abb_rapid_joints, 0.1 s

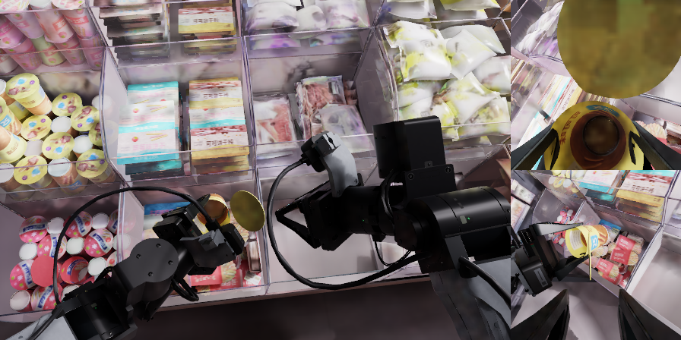R joints 7 68 74 -67 -38 -11, 245 -148 461, 31 65 -69, 53 -72 -44, 43. L joints -55 79 39 17 -18 33, 279 -25 363, 75 -53 -38, -64 -47 -61, 61. Camera 77 -74 945, 43 -4 -90, -7 -100 1
T_ROB_R: MoveAbsJ [6.6,68.2,74.1,-67.3,-38.0,-10.5], vmax, fine, tool0;
T_ROB_R: g_MoveTo 43.1;
T_ROB_L: MoveAbsJ [-54.8,79.1,38.7,16.7,-18.1,33.4], vmax, fine, tool0;
T_ROB_L: g_MoveTo 61.2;

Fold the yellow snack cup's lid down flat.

T_ROB_R: MoveAbsJ [7.2,67.3,73.5,-66.9,-39.5,-9.9], vmax, fine, tool0;
T_ROB_R: g_MoveTo 42.0;
T_ROB_L: MoveAbsJ [-54.6,78.5,38.3,17.3,-16.3,33.9], vmax, fine, tool0;
T_ROB_L: g_MoveTo 57.2;
